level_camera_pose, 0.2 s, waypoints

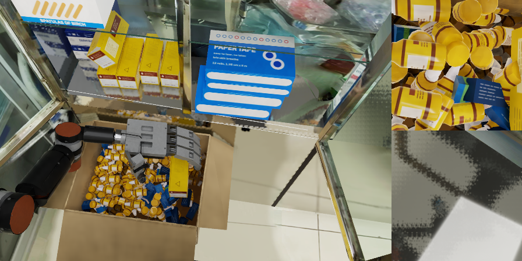R 486 586 163, 11 37 92, -3 93 -37, 140, tips -101 -34 150, -163 -199 128, -134 -218 125, -105 -236 123. L -119 957 388, -14 99 0, 84 12 53, 144, tips -105 36 147, -157 204 127, -127 221 126, -95 235 127. Camera 866, 0 88 48, 100 0 0
R621647291511537592497593463140t500500500i500500500m500500500r500500500 L470739347486599500584512553144t500500500i500500500m500500500r500500500

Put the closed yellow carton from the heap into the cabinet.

R621647291511537592497593463142m499499499r501501501 L470740347486599500584512552144t501500500
